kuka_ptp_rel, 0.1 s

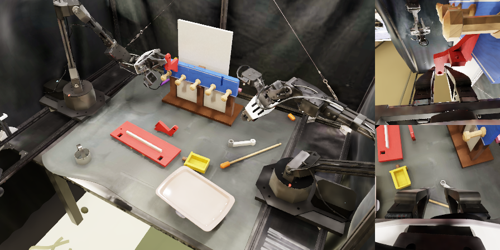R joints -17 -55 52 -1 58 0, 64 -266 214, 18 55 -82, 96 -28 2, 24. L joints 51 2 57 -131 84 -24, 175 117 257, -1 -97 26, 100 -1 0, 20. Camera -682 -461 855, 64 36 -68, 49 -87 0

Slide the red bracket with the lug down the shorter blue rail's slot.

R: GRIP(24.9)
L: PTP_REL {A1 -0.03, A2 0.52, A3 0.14, A4 -0.07, A5 0.43, A6 0.52}
L: GRIP(0.0)
